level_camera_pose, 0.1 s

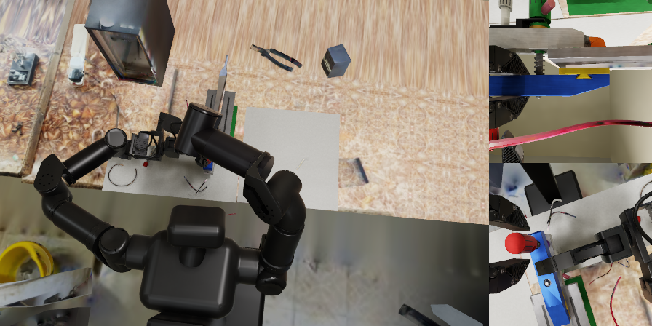R -122 1220 375, -2 100 1, 42 0 91, 40. L -120 1299 419, 100 2 -9, 2 -100 -1, 26. Camera 1445, 0 96 28, 100 0 0
R470805344498600501542500591040 L470825355600502491502400499026

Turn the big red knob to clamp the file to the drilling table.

R470805344498600501524500597041 L470825355600501491501400499000
